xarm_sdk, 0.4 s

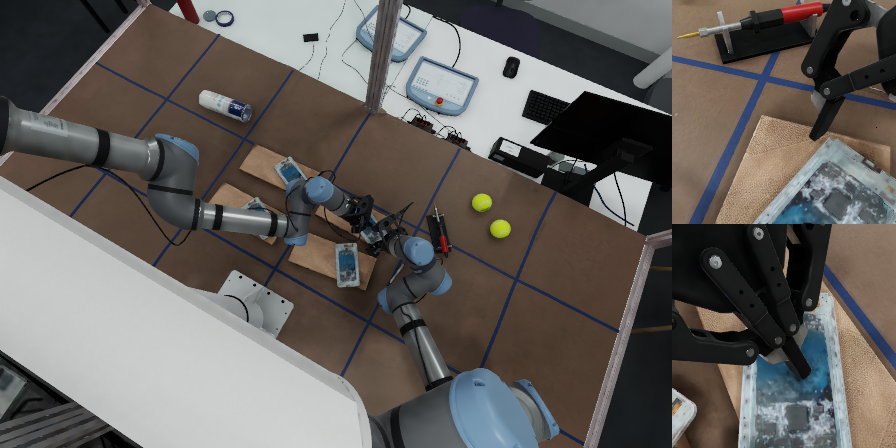R 481 -292 43, 20 37 -91, 89 -46 0, 87. L 513 -233 44, 16 -57 -81, -96 -27 0, 0. Camera 143 -292 1247, 25 13 -96, 48 -88 0
right.set_servo_cartesian([481.2, -292.1, 43.0, 179.9, -25.0, 62.4])
right.set_gripper_position(842)
left.set_servo_cartesian([512.8, -233.2, 44.3, 179.8, -36.3, -74.3])
left.set_gripper_position(0)

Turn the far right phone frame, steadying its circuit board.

right.set_servo_cartesian([481.9, -292.6, 60.7, 179.9, -25.1, 62.3])
right.set_gripper_position(850)
left.set_servo_cartesian([512.9, -234.2, 51.4, 179.8, -36.0, -74.3])
left.set_gripper_position(4)
